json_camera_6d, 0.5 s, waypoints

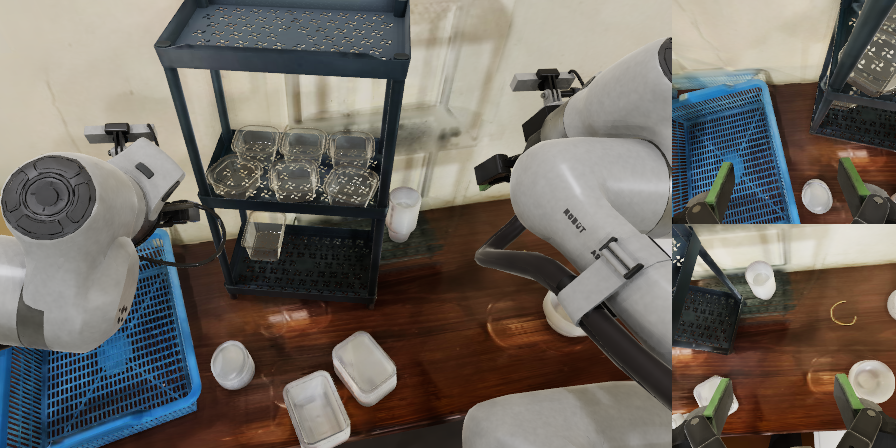R 269 -66 734, -11 20 97, 99 -10 13, 90. L -278 -7 710, -15 4 99, 98 -10 16, 91. Camera 925, 0 -65 -76
{"right": {"position": [0.269, -0.066, 0.734], "rotation": [-0.126, -0.975, 0.185, 0.986, -0.102, 0.135], "gripper": 0.090}, "left": {"position": [-0.278, -0.007, 0.710], "rotation": [-0.104, -0.994, 0.026, 0.983, -0.098, 0.158], "gripper": 0.091}}

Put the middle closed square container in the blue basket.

{"right": {"position": [0.269, -0.066, 0.734], "rotation": [-0.126, -0.975, 0.185, 0.986, -0.102, 0.135], "gripper": 0.090}, "left": {"position": [-0.070, -0.033, 0.772], "rotation": [-0.074, -0.984, -0.160, 0.993, -0.088, 0.081], "gripper": 0.091}}
